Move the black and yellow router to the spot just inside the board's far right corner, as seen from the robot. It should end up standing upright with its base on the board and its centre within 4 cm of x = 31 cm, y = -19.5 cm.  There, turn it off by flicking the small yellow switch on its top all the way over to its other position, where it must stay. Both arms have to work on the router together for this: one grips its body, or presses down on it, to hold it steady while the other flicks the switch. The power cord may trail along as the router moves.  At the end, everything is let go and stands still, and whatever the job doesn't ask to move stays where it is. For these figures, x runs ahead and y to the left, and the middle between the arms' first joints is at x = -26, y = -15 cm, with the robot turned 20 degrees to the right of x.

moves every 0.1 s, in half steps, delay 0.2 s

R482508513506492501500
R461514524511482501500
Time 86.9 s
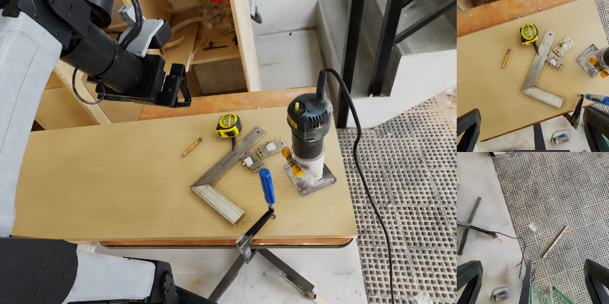C551 R618575282516588545593501464098 L454576347517590540594498465098

R428524547520468504500
R407520565534456505500
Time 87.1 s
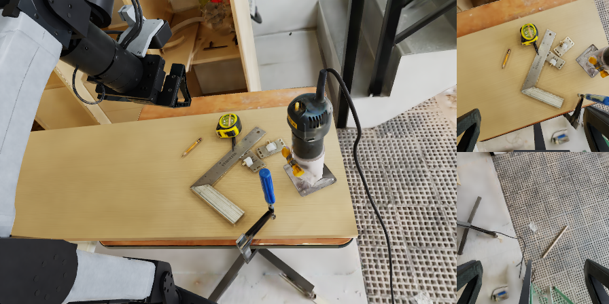C551 R616578282514589544594502466098 L454576347517590540594498465098

R396518577540450506500
R394514585545448506500
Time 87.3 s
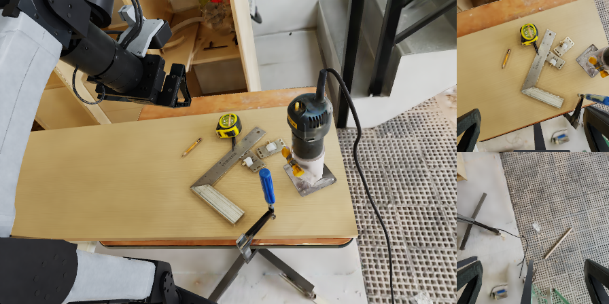C551 R611581284510588547596504473098 L454576347517590540594498465098

R394510593547448505500
R393510594549448506500
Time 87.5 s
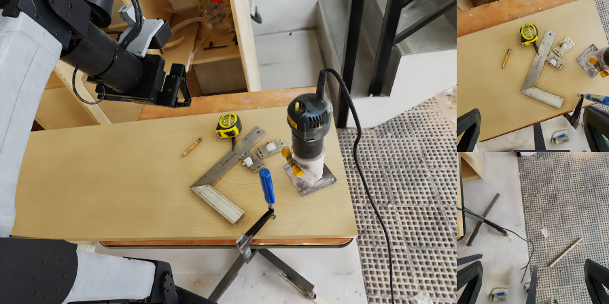C551 R600586290499583555599508490098 L454576347517590540594498465098

R392506593551448507500
R392500593552446508500
